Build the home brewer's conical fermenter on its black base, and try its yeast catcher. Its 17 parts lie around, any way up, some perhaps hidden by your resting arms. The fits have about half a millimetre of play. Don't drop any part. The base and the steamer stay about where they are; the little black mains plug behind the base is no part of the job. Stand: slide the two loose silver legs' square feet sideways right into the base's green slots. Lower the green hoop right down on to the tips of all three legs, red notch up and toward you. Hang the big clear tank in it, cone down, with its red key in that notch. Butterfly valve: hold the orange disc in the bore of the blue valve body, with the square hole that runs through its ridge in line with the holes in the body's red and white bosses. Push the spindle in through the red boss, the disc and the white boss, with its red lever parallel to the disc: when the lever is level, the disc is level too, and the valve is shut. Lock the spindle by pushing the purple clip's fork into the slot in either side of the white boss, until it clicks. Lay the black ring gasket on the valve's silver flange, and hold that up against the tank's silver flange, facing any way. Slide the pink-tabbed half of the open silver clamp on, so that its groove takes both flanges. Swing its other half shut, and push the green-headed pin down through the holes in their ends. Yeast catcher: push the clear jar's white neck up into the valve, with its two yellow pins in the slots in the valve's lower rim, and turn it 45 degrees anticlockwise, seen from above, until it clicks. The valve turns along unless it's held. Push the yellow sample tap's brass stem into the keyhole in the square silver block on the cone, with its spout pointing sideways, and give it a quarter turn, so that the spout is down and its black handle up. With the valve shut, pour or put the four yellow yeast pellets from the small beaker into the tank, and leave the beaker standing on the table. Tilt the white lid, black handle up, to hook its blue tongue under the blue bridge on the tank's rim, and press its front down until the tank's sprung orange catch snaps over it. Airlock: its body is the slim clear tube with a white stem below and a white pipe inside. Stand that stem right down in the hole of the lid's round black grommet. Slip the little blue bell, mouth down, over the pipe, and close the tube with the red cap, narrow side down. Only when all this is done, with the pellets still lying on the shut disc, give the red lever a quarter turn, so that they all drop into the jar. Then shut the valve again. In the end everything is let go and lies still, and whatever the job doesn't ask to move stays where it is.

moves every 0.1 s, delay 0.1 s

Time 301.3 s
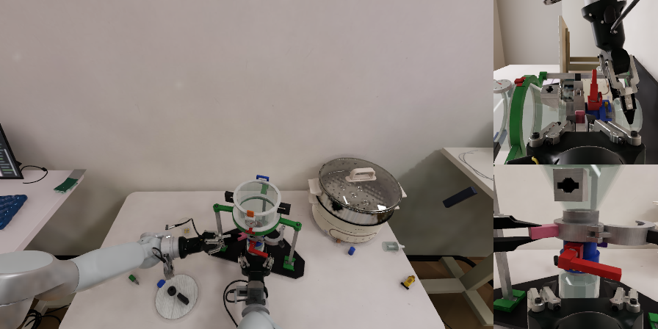C540 R503691363503526596600501497073e570651238 L492669358598500519500600499014e392604289

R500498492
R500497492e508498502
R499498491e508497502
R499495494
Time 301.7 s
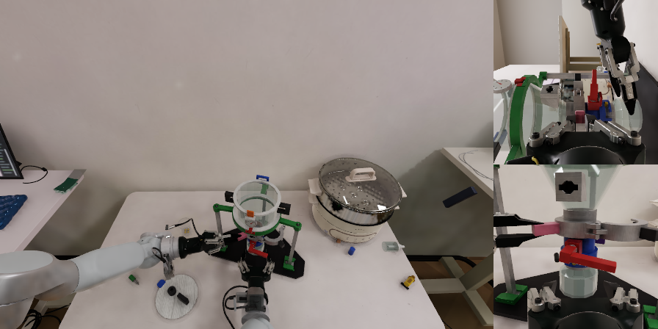C540 R503691360503527596600500497073e572651236 L492669358598500519500600499014e392604289

R500495495
R500496493
R500498493
R500499497
